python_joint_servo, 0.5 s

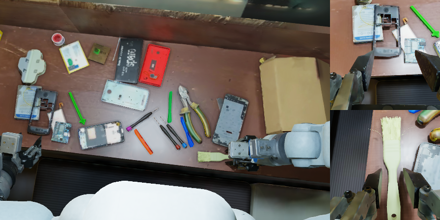R joints -142 -41 45 116 42 0 -5, 222 -164 18, -5 46 -88, 99 10 0, 30. L joints 39 17 73 -134 -71 -22 -30, 213 363 104, 62 -4 -79, -6 -100 0, 54. Camera 96 -2 1265, 19 2 -98, 10 -100 0
right.servo_j([-2.482, -0.719, 0.780, 2.020, 0.727, -0.007, -0.086])
right.gripper.move(0.030)
left.servo_j([0.688, 0.290, 1.276, -2.338, -1.234, -0.385, -0.517])
left.gripper.move(0.054)

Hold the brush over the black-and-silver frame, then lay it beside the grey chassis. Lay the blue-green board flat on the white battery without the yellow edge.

right.servo_j([-2.178, -0.610, 0.621, 2.132, 0.703, -0.007, -0.224])
left.gripper.move(0.053)
